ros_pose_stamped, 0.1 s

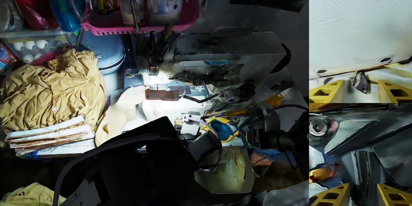R 251 -407 15, 44 9 -89, 3 -100 -9, 29. L 309 -152 12, 83 -16 -54, -19 -98 0, 35. Camera 57 2 639, 49 -6 -87, -7 -100 3
right_pose: {position: {x: 0.2506, y: -0.4067, z: 0.0146}, orientation: {x: -0.973, y: -0.003, z: -0.228, w: 0.046}}
right_gripper: {position: 0.0295}
left_pose: {position: {x: 0.3091, y: -0.1517, z: 0.0125}, orientation: {x: 0.873, y: -0.083, z: 0.479, w: 0.045}}
left_gripper: {position: 0.0350}

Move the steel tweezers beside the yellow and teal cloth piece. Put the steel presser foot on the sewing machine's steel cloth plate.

right_pose: {position: {x: 0.2499, y: -0.4056, z: 0.0117}, orientation: {x: -0.974, y: -0.003, z: -0.220, w: 0.048}}
right_gripper: {position: 0.0299}
left_pose: {position: {x: 0.3094, y: -0.1529, z: 0.0132}, orientation: {x: 0.872, y: -0.082, z: 0.480, w: 0.046}}
left_gripper: {position: 0.0361}
